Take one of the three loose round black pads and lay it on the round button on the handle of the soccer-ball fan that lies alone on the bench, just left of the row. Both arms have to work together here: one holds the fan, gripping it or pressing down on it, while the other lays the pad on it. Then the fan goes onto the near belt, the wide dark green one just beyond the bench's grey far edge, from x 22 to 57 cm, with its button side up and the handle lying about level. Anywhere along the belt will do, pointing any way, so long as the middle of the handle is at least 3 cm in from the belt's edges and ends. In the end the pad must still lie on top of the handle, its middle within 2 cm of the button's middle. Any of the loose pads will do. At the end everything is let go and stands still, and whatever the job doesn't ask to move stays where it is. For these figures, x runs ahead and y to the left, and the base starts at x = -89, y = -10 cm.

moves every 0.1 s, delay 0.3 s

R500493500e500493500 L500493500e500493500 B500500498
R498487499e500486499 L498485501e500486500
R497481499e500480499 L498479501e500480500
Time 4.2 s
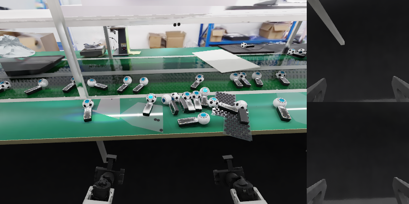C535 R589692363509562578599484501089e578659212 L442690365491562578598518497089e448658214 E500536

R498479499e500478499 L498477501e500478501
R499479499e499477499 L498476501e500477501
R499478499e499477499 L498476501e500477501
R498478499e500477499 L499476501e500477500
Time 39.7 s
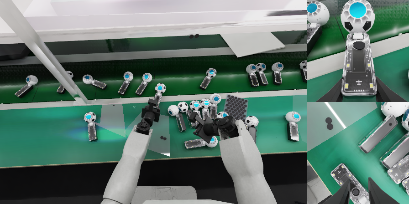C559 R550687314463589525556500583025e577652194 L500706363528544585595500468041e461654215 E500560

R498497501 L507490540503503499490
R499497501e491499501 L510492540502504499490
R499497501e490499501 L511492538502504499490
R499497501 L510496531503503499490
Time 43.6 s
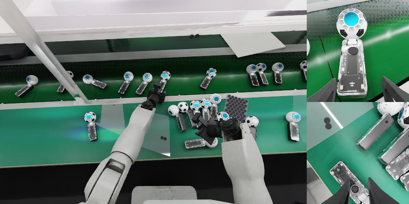C559 R551687314462588527557500582025e571652191 L508708391538542583591499459061e462647248 E500560

L489484491
L492491499
L495497501
L495496503
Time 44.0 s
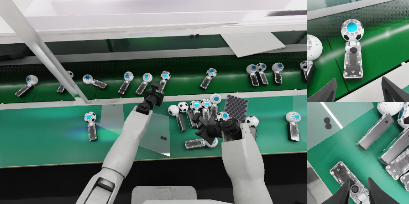C559 R551687314462588527557500582025e571652191 L505697382538542582591500458061e455651236 E500560

L495495503
L496496502
L498497501
L499498501
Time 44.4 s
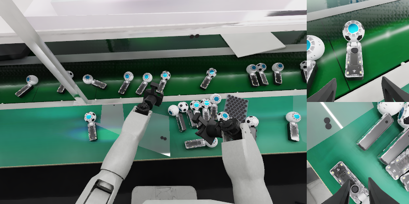C559 R551687314462588527557500582025e571652191 L504696382537542583591500459061e454651234 E500560

hold
hold
hold
hold
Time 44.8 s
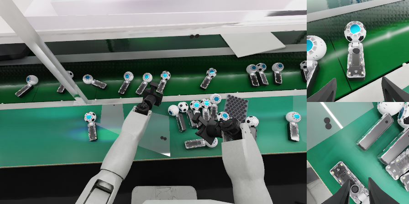C559 R551687314462588527557500582025e571652191 L503696382537542583592500460061e454651234 E500560

hold
hold
hold
hold
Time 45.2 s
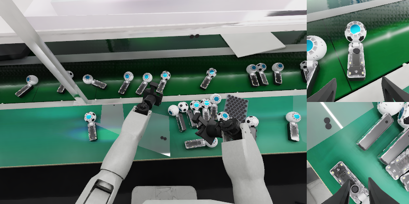C559 R551687314462588527557500582025e571652191 L503696382537541583592500460061e454651234 E500560

hold
hold
hold
hold
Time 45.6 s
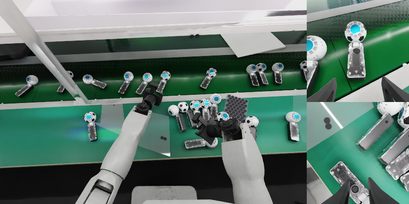C559 R551687314462588527557500582025e571652191 L503696382537541583592500460061e454651234 E500560

hold
hold
hold
hold
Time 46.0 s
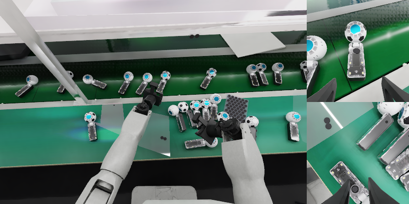C559 R551687314462588527557500582025e571652191 L503696382537541583592500460061e454651234 E500560

done
